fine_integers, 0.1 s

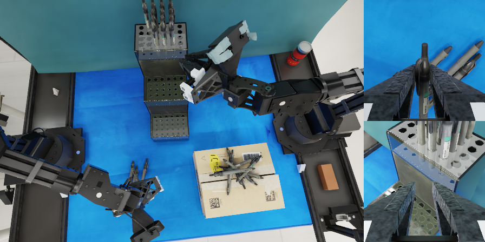R 126 -22 369, 71 62 -33, 65 -76 -3, 18. L -177 147 83, -4 -9 -100, -39 92 -6, 12. Camera -146 18 779, 29 -3 -96, -11 -99 0
12580,-2194,36884,-21299,-7600,-15001,1752,-17695,14675,8334,6098,-30198,1161,1166

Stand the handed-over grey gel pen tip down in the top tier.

10853,-2098,36603,-21102,-7501,-15119,1772,-17124,11935,11662,7409,-29075,2422,0
